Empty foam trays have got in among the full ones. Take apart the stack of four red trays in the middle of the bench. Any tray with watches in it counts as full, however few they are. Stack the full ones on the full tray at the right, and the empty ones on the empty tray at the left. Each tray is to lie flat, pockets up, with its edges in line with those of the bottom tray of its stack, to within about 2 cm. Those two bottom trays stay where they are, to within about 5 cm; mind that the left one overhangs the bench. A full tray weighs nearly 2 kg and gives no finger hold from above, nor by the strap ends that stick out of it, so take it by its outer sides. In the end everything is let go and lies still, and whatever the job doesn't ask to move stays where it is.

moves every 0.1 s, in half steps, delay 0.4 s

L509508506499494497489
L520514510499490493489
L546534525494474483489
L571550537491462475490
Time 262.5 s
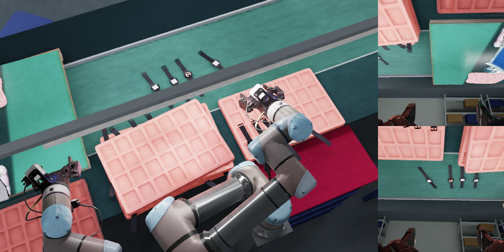C563 R558800439466555577408500460088 L392801369470556578406499465087

L605574555487442462500
L632590569486428454500
L654606578484418448500
L670618586482408443500
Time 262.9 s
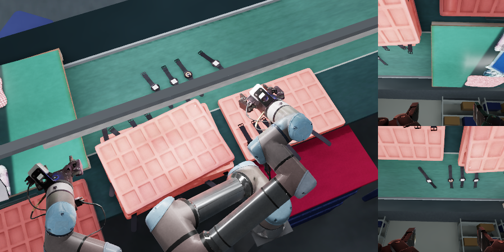C563 R558800439466555577408500460088 L395805371468559574409503459076

L684628590480400438500
L691636593477396435500
L691638593477396435500
L689638592476398436500
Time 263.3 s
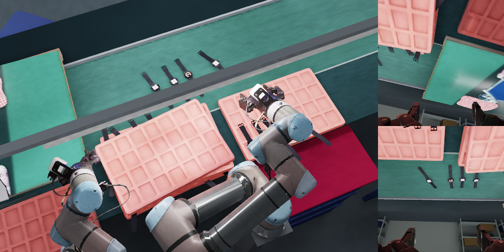C563 R558800439466555577408500460088 L409815379462570561425515436076

L685634592476400436500
L683632591478402437500
L682630593478402437500
L680628592478404437500
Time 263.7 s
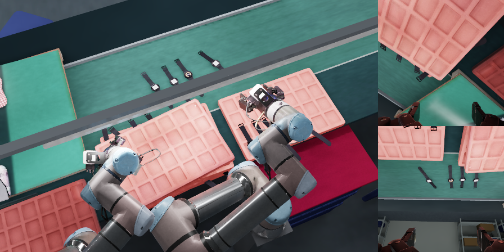C563 R558800439466555577408500460088 L429828388462583540458523412076

L666618586480412442500
L652608579481420447500
L619584563485436457500
L593564548488452467500
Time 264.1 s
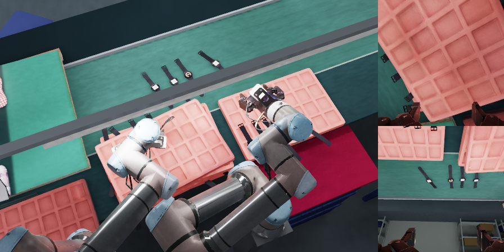C563 R558800439466555577408500460088 L452844399474595518503519402076

L560540533493468480500
L536524519496482488500
L519512512498490495500
L509506506499494497500
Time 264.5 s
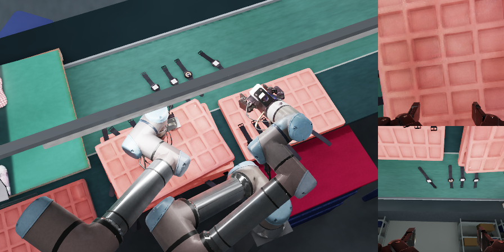C563 R558800439466555577408500460088 L471858409494600503541506409076

L505502504
hold
hold
hold
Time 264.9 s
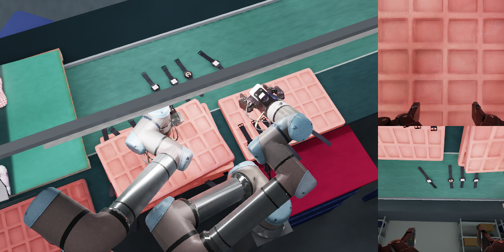C563 R558800439466555577408500460088 L475861411499600501548502412076

hold
hold
hold
L499512497500502500460
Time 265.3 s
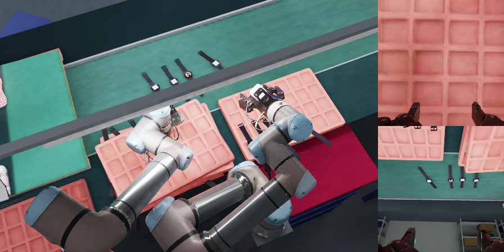C563 R558800439466555577408500460088 L476861412499600501549502413076

L499524497500502500460
L500558496500502500460
L499590493
L500602496498500499472
L500604496498500499489
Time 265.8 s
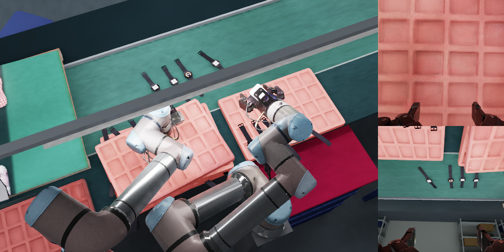C563 R558800439466555577408500460088 L476861412499600501549502413076

L500588496
L500572496
L499550497
L499532497
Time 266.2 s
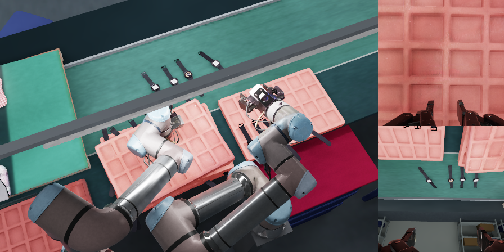C563 R558800439466555577408500460088 L476872412499600501549501413037

L499518497
L499510497
L499506497
L499504497
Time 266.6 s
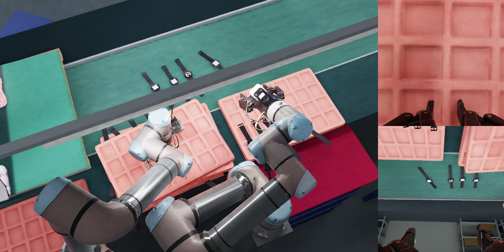C563 R558800439466555577408500460088 L476879411500600501549501413036

hold
hold
hold
hold
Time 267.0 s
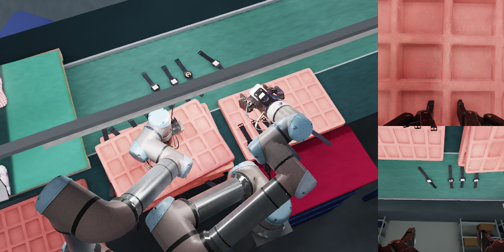C563 R558800439466555577408500460088 L476881411500600501549501413036

hold
L500498500502500501464
L500498500502500501464
L500498500502500501464
hold
L502500501500500500476
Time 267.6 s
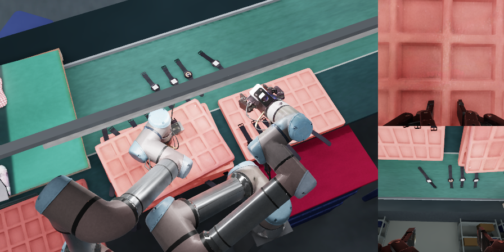C563 R558800439466555577408500460088 L476881411500600501549501413036

L499500502500500500486
L500500500500500500486
L499500502500500500486
L500494500
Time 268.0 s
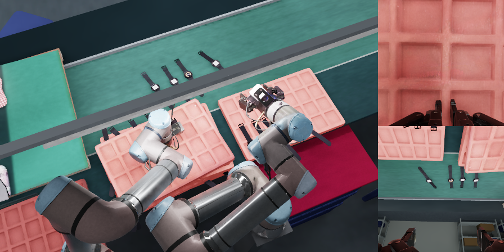C563 R558800439466555577408500460088 L476881411499600501549501413015

L500486500
L500468500
L502450501
L501436503
L502428501
L500436500
L500448500
L500464500
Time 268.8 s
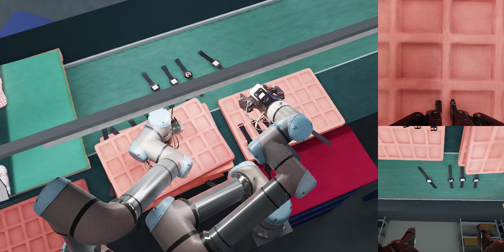C563 R558800439466555577408500460088 L476877411499600501549501413015

L500478500
L500488500
L500492500
L500496500
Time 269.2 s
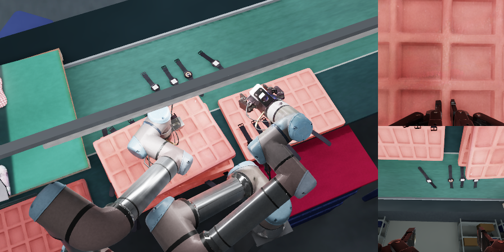C563 R558800439466555577408500460088 L476870411499600501549501413015

hold
hold
hold
hold
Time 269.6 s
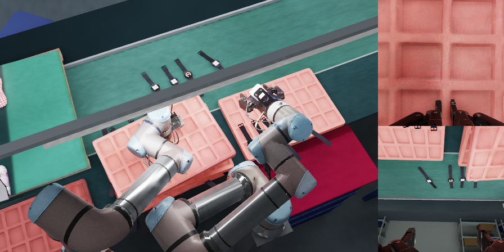C563 R558800439466555577408500460088 L476868411499600501549501413015

hold
L487502495
L476502490
L439506475
L404508461498502499490
L362512442
L330514425498504499490
L307516411
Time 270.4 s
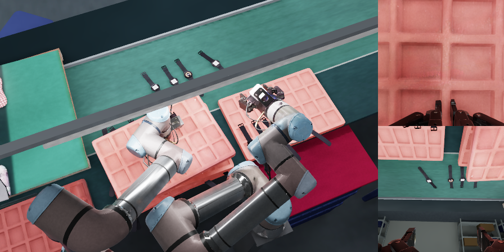C563 R558800439466555577408500460088 L475868411499600501549502413015

L294516401500506500490
L289518393
L287518388500506500490
L290518380
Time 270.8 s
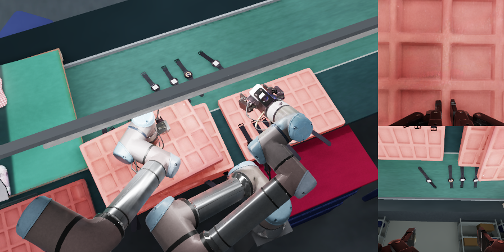C563 R558800439466555577408500460088 L460869405499600501548501412015

L291518377498506499490
L293518371
L297518368498506499490
L300518361
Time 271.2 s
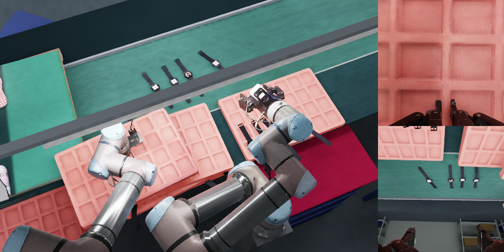C563 R558800439466555577408500460088 L435871393499600501546501411015

L303518358
L305518352500504500490
L309518347500506500490
L313518342
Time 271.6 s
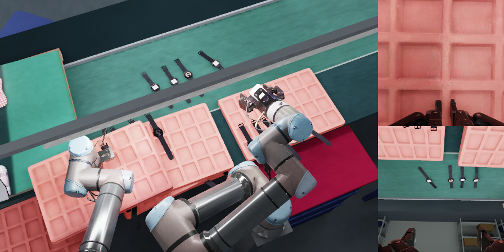C563 R558800439466555577408500460088 L409872378500600501544501410015

L317518340
L321518335498504499490
L322518331498504499490
L340538347
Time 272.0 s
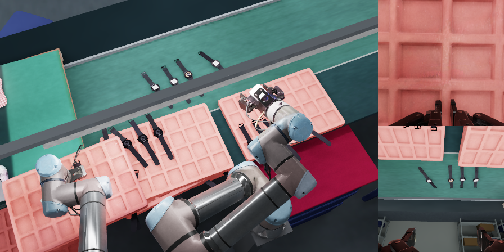C563 R558800439466555577408500460088 L383875359500600501542501409015

L356558360498504499490
L397582398
L432598429
L461590458
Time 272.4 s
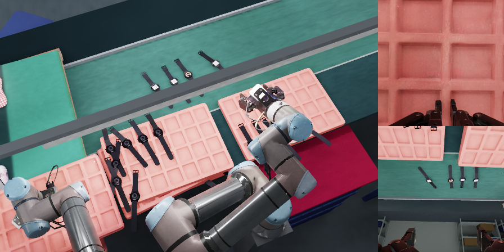C563 R558800439466555577408500460088 L364876342500600500540500409015

L482578475
L493560486
L497546492
L500532496
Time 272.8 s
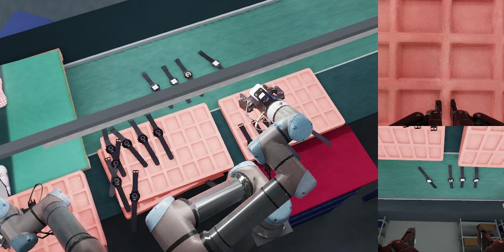C563 R558800439466555577408500460088 L349885329500600500539500408015

L502522496
L502512496
L502508496
L502506496
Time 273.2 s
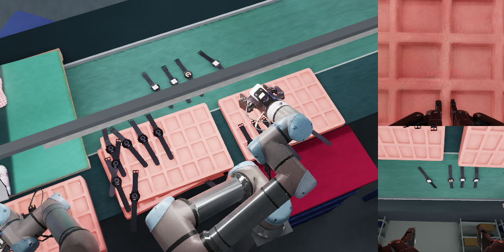C563 R558800439466555577408500460088 L348893327500600500539500408015

L501504498
L501504498
hold
hold
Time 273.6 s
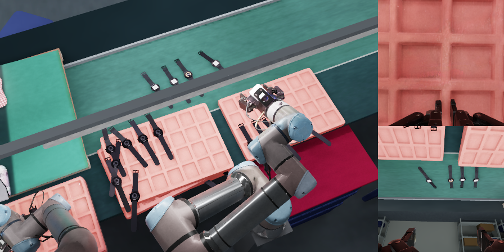C563 R558800439466555577408500460088 L348894327500600500539500408015

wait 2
R498512495497496497488 L500498500500500500540
R496522488494494493488 L500496500500500500540
R490554470484486485488 L500484500500500500540
R486584454475478477490 L500472500500500500540
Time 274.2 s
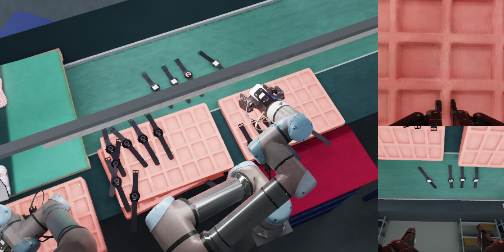C563 R558800439466555577408500460088 L348895327500600499539500408015

R480624432464466466495 L499434502502500501540
R476656415455458456500 L499402502502500501537
R473680401449450449500 L513368527502506501522
R473694392445446443500 L527346550502512501522
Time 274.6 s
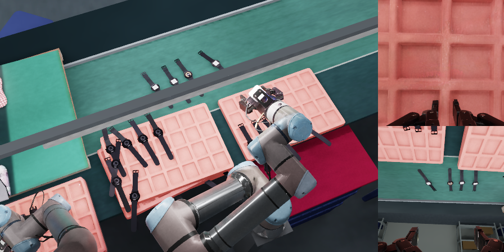C563 R557804437466559574410502457075 L348894326500600499539499408039

R472702387442444442500 L555372598504522500515
R473704385442444440500 L578406637504532500500
R473704385442444440500 L596442668506538500500
R475702386442444440500 L607468688506542500500
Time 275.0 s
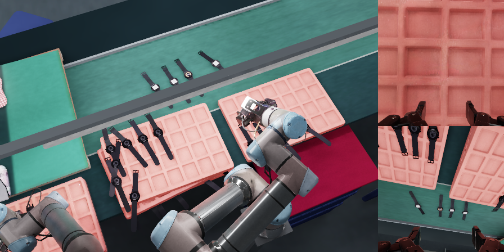C563 R554823426467577555420508441076 L348882328500600500538499407072

R477684396447448444500 L614484697506544500500
R480666406451452450500 L618490703506546500500
R484630427463462459500 L619496706506546500500
R488600443472472469500 L621496708506546500500
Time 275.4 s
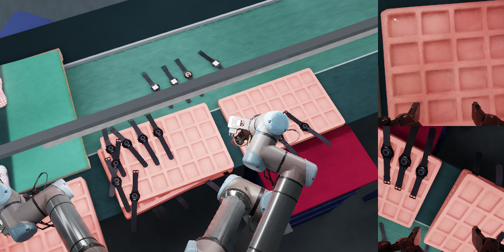C563 R551844414477593530436508424076 L356872342500600501528501404076

R492564462482482480500 L621498708506546500500
R496538477489488489500 L621498708506546500500
R498520488494494493500 L621498707507546499500
R499510493 L621498707507546499500
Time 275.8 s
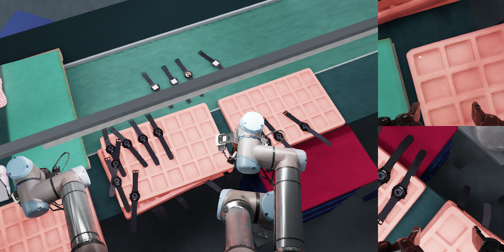C563 R548865403493600507453503412076 L369871365500600503509503400076

R499506497 L621498707507548499500
R499504497 L621498707508546501500
L613500690506544500500
L603500673506538500500
